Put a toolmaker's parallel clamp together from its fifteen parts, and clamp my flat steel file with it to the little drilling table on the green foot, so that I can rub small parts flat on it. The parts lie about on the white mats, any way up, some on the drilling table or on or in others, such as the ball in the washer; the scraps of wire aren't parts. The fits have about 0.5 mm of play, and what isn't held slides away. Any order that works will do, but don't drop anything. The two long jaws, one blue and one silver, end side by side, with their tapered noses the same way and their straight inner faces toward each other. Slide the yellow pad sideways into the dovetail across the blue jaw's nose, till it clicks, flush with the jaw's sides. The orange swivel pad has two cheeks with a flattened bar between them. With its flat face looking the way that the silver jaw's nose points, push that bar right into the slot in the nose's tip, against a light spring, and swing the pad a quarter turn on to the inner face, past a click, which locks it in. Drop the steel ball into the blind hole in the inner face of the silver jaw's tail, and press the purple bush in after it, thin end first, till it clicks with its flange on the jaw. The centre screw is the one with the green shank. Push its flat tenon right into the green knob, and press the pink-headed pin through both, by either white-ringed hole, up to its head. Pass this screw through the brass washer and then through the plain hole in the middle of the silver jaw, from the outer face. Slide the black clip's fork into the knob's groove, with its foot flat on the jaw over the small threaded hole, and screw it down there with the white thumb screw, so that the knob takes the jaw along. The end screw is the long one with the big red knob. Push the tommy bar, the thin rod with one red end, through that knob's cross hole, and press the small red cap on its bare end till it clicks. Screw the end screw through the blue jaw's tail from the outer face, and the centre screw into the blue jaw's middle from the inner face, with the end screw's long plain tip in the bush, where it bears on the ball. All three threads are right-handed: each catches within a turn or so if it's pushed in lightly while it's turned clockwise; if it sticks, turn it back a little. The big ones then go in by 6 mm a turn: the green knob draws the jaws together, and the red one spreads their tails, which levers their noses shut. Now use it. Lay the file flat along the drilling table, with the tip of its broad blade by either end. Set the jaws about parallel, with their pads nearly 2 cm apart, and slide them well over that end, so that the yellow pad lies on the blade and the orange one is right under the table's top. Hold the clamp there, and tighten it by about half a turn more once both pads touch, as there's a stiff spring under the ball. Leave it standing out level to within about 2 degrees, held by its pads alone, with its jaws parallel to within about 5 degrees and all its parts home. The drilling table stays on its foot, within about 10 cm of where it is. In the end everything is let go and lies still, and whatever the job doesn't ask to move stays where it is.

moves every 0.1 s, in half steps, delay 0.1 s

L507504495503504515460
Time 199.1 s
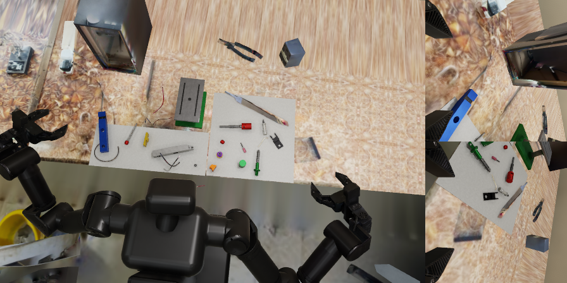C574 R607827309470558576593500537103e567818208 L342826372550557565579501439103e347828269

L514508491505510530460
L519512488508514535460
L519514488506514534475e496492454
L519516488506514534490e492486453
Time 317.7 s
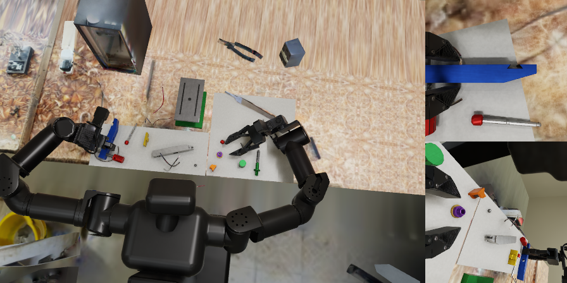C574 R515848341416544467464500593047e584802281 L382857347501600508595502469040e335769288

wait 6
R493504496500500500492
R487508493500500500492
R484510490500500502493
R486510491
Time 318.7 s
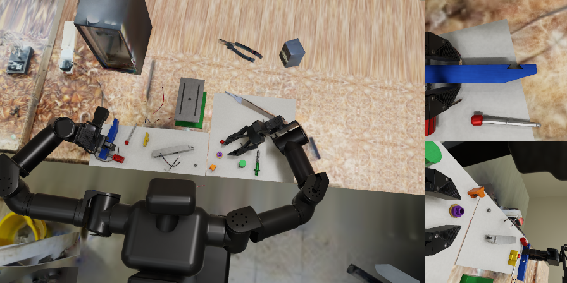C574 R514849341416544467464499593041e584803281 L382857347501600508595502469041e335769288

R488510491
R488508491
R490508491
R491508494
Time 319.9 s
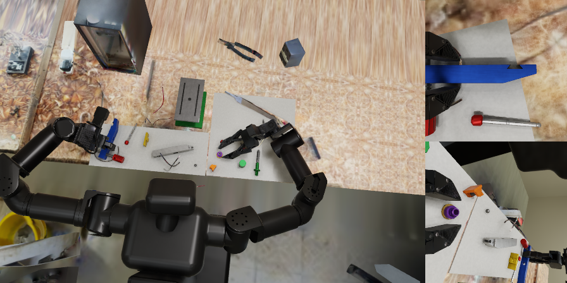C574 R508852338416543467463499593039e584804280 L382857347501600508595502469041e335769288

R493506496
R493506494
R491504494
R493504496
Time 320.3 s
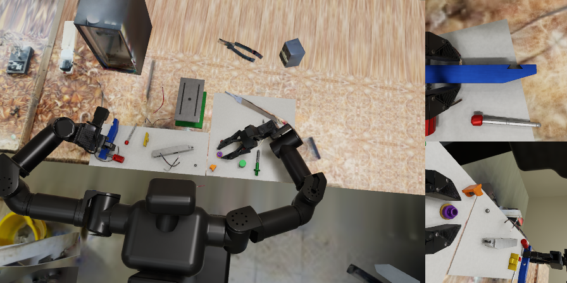C574 R507853337416543467464499593039e584804280 L382857347501600508595502469041e335769288

R497504497
R497502497
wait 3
R498504498
R500504498
R500504500
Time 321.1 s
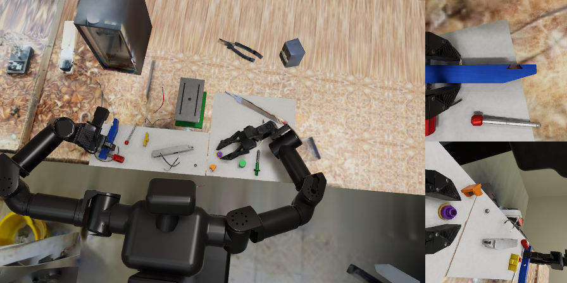C574 R506853337416543467464500593039e584804280 L382857347501600508595502469041e335769288

R500506500
R500506500
R500506500
R500506502
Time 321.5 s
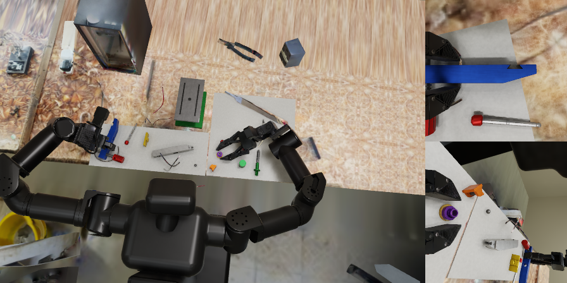C574 R506854337416543467463500593039e584805280 L382857347501600508595502469041e335769288

R500506502
R500504500
R500506500
R500500500
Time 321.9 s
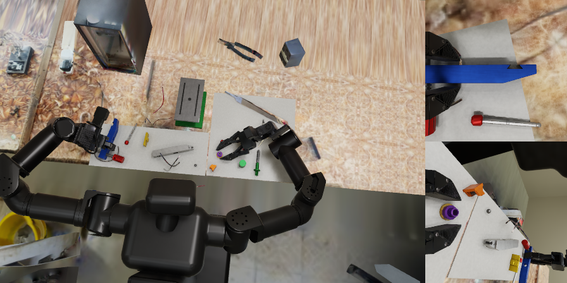C574 R506855337416543467463499593039e584805280 L382857347501600508595502469041e335769288

hold
R500498500
hold
hold
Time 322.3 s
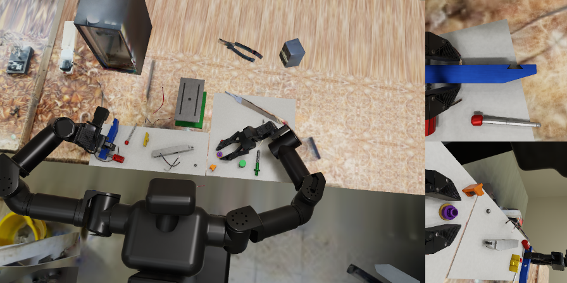C574 R506855337416543467463500593039e584805280 L382857347501600508595502469041e335769288

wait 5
R502492500
R503486503
R502488502
R500494500
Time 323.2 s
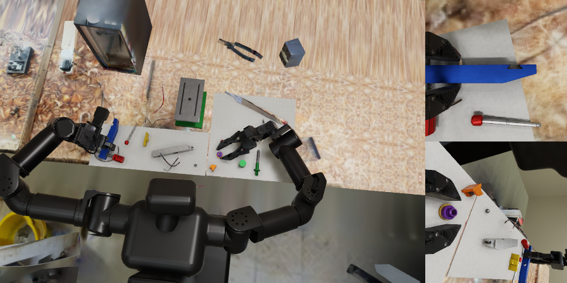C574 R506853337416543467464500593039e584804280 L382857347501600508595502469041e335769288

R500498500500500500461
R500498500500500500461
R500498500500500500471
R500498500500500500478
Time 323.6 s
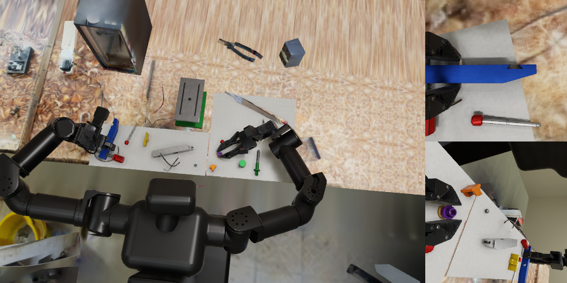C574 R506853337416544467464500593023e584804280 L382857347501600508595502469041e335769288

R500498500500500500478
R500498502500500500478
R500500502
R500500500
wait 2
R502488500
R502476502
R502468502500498498490
R500468502
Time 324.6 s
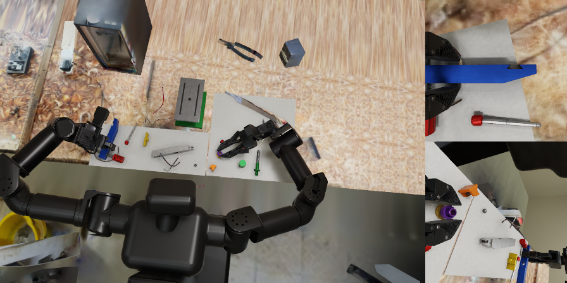C574 R506850337416544467464500593023e585803280 L382857347501600508595502469041e335769288

R500466502
R502468500
R502468500498498500490
R502480500
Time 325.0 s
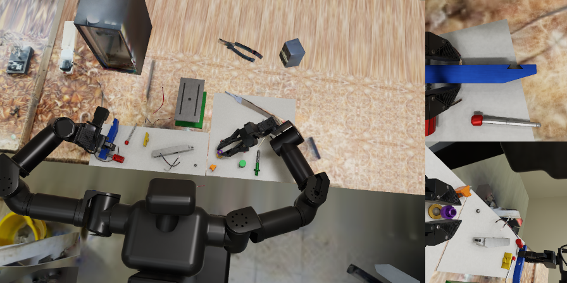C574 R506844337417544466463501593023e586800280 L382857347501600508595502469041e335769288

R503482507496492489490
R506478508489486477490
R501476513494488482490
R500486510498494491490 L502488498500500500540
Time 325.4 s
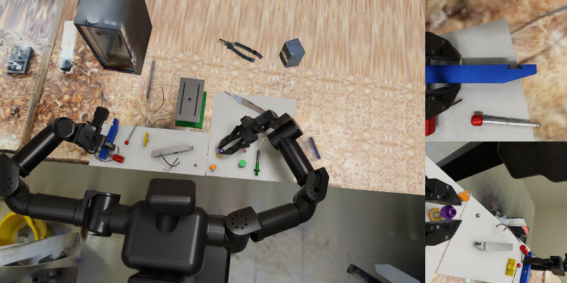C574 R508840338424550459458509590023e585798283 L382857347501600508595502469041e335768288

R503496505496496491490 L502476498500500500540
R503496505496494491490 L500468502502502500533
R501494506498494491490 L498468500502502500514
R501494506498496491490 L498468500
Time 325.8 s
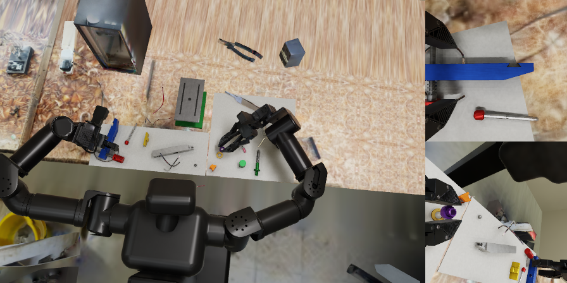C574 R508839339429554455455514588023e583796287 L382853347501600509595501469080e335766288

R501494504498496491490 L498468502
R503494505498494491490e494478519 L498468502
R502496502497496493490e494478517 L498476502
R505496505497494487490 L509486506509504498500
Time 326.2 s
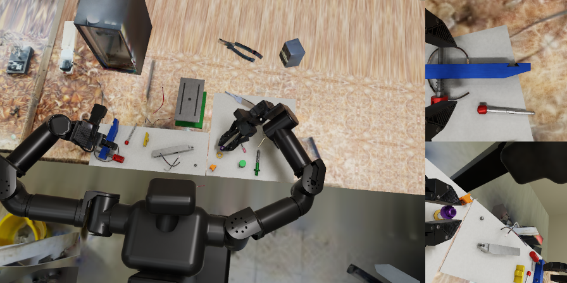C574 R509838340434558452454518587023e582794291 L383848347501600509595501469082e336763286

R505494507498492481490 L523492507516508493500
R502490511499492479490 L533492508519510490500
R502490509499494485490 L526490510516508491500
R502494509500494484490 L524490512516510493500
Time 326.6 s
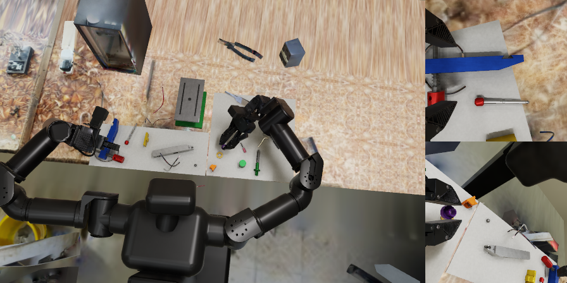C574 R510837341443565449453525584023e579790295 L386847347506598517593501464082e334766282

R506496510499492477490e484460527 L528492513518514492500
R504492509501492476490e481452530 L528492511518516492500
R509492512504492472490 L527490508516520491500
R509494512505492470490 L527492508516524491500
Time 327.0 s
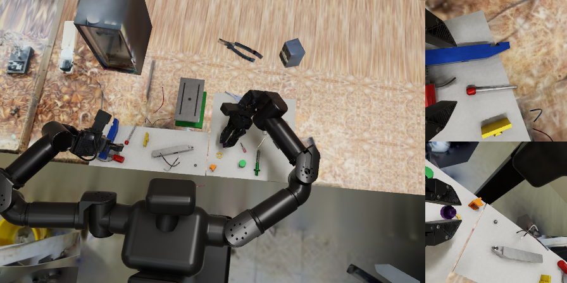C574 R512836343457573447454533583023e576784300 L392847349514595527589500454082e333766278

R502496509503492476490 L521494507514518493500
R502498509505494477490 L521494505512520492500
R506500510509494471490e478444517 L525496508512526492500
R505498507507494479490e480442514 L517496506509518496500
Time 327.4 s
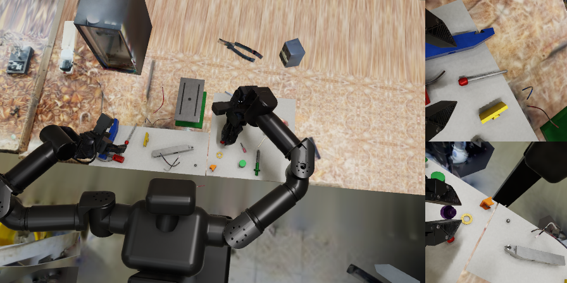C574 R513836345473581449457538582023e573778304 L397846351525591533580500440082e333765273

R510498510510496474490 L520496503507522495500
R511502513513498468490 L525496506510530494500
R501500506509496479490 L518498504505518495500
R503502507509496479490e477454509 L516498502503520497500
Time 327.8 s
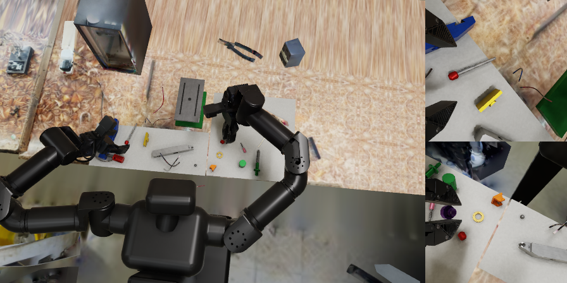C574 R515836348490588454463539584023e569768306 L402846352534588533568501427082e333766272

R509508512515498471490e469442509 L521498505505532495500
R511506513520496466490 L528498504505536495500
R511508513522496466490 L527502500505536497500
R510512510522498468490 L528502502502536498500
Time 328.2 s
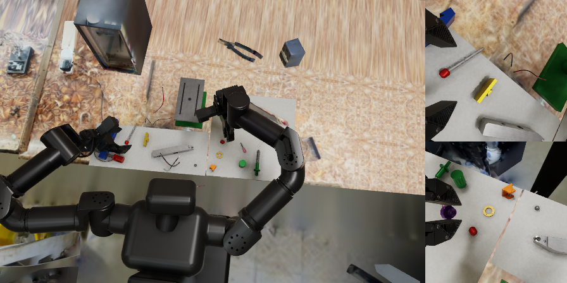C574 R517838350508593465469536588023e563760308 L406845353543586528550503413082e332767273

R508512510524498468490e461452509 L524504501500536500500
R508514510525498471490e457452509 L527500506500536500500
R511512513525498471490 L525502506500536502500
R511516513527500471490 L527500506500536502500
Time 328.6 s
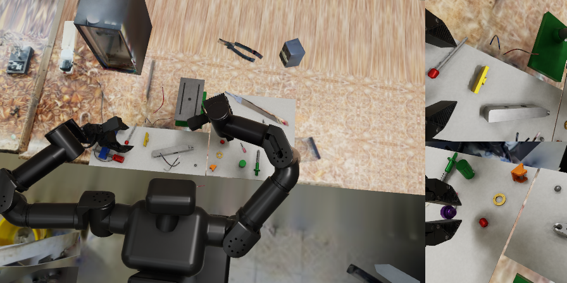C574 R519841353528594483476525594023e556752310 L411845354548586516525504403082e332772278

R508520510527500473490 L528500504497534503500
R503514503516498485490 L519500504498520502500
R504514501513498489490 L518500504498516500500
R506514508518500486490 L511500505499520504500
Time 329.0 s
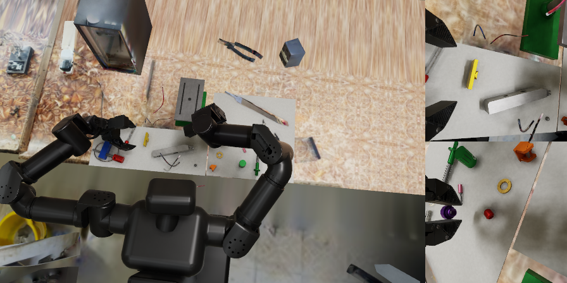C574 R520844356542591498479512597023e550750313 L415845354548587504504503400082e333781286

R503518503518498486490 L518498504499522504500
R500514500508498492490 L514498503500512502500
R499514496501498496490 L509496504500506500500
R500516500503500497490 L503498503500506502500
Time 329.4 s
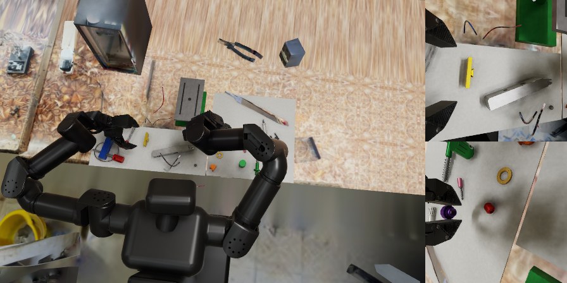C574 R521846357548587507479504598023e546751315 L417845355546589498492502400082e335787291

R502518498 L503498503500506502500
R501516496 L503500503498506500500
R500514498500500498490 L503500503
R500514500 L502500502500504502500
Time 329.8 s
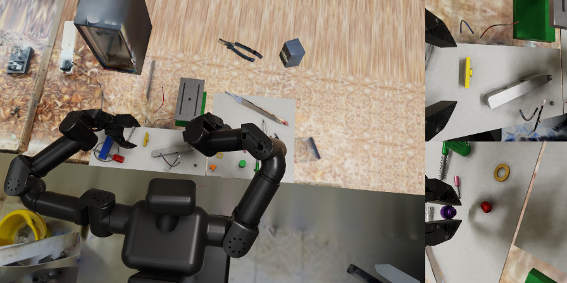C574 R521848357549587508480502598023e545752316 L418845355545589495488501401082e336789293

R500512498 L502498502
R500512500502500498490 L503498503500502500500
R500510500 L502500502500504500500
R498512498
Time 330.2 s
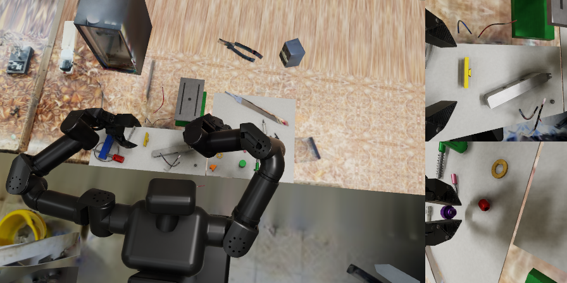C574 R521850358550586509480501598023e544754317 L419845355544589494485501401082e337791295

R498512500500500498490 L502500502500504502500
R500512500
R500512500 L504498501498504500500
R502510500502500498490 L502500502
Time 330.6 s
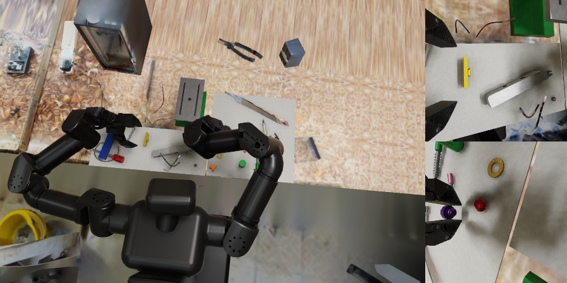C574 R521852357551586510480501598023e543755318 L419845355543590493482501402082e337792296

R500510500 L503500503500504502500
R498512498
R500508498
R500504498
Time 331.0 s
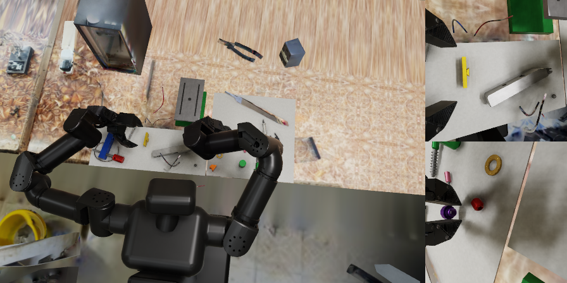C574 R521854358551585511480500598023e543756319 L420845355543590491479500402082e338793297

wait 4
R500502500502500490490
R502502500504500482490
R500502500503498480490
R502502500503500480490
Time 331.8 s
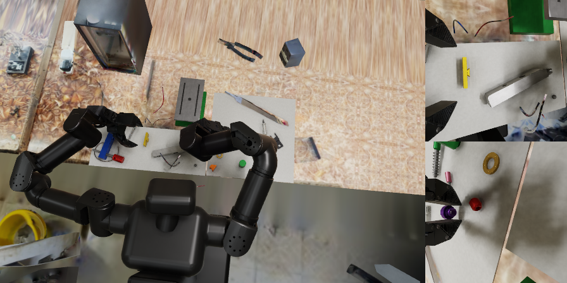C574 R522854358558581512480499598023e537757320 L419845355542590491480500402082e338793297

R500504500501500488490
R500506500
R502504498
R500504498
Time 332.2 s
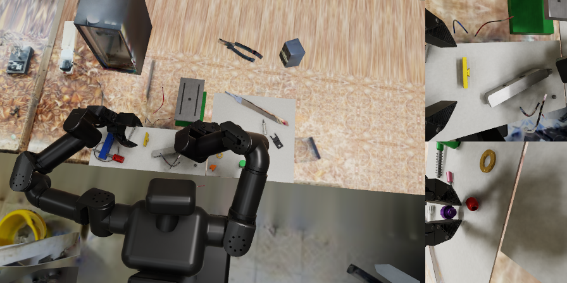C574 R522855358563577513479500598023e531757322 L419845355542590491480500402082e338793297

R500506500
R500506500
R500506500
R500506500
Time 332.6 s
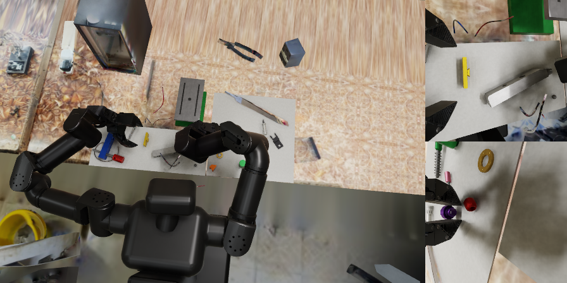C574 R522855358563577513480500598023e531758322 L419845355542590491480500402082e338793297

R500500500
hold
R500498500
hold
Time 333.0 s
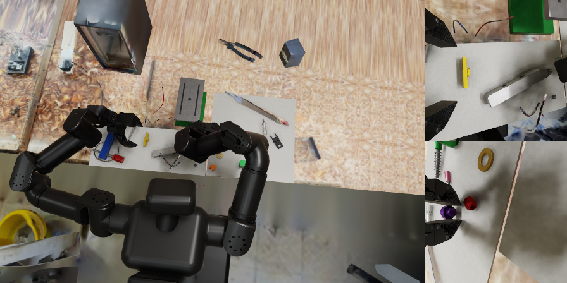C574 R522855358563577513479500598023e531758322 L419845355542590491480500402082e338793297

hold
hold
R502498498500502500516
R502500498502502500516
R500500500502500500514
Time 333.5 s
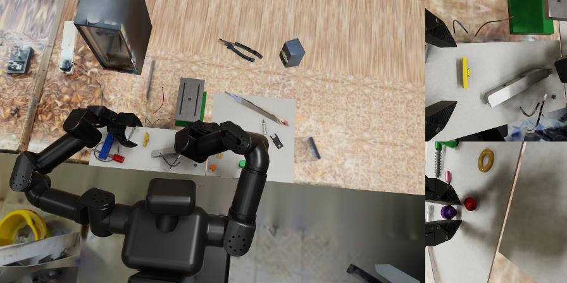C574 R522855358563576513480500598028e531758322 L419845355542590491480500402082e338793297

R498502500500500500506
hold
hold
hold
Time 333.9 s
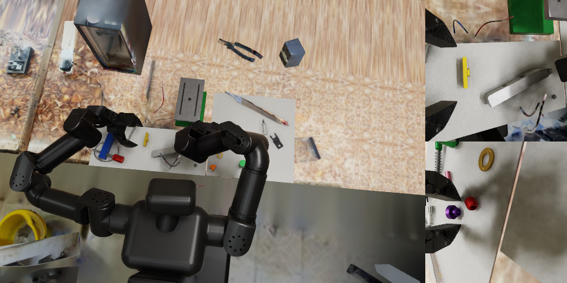C574 R522855358563576513480499598037e531758322 L419845355542590491480500402082e338793297

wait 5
L508516500500498500492
L515530499500498500492
L512524492498500500494
L512522492
L513524497500498500500
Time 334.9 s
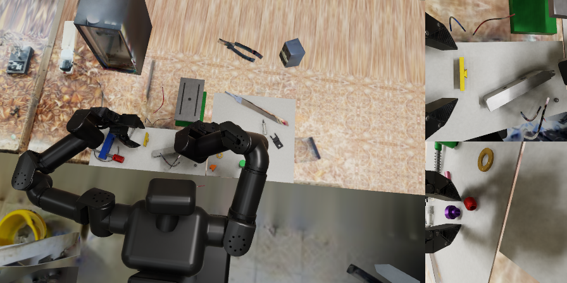C574 R522855358563576513480500598037e531758322 L421849356543590492481500402075e339795298

L513526495
L507516495
L507514495
L507512497
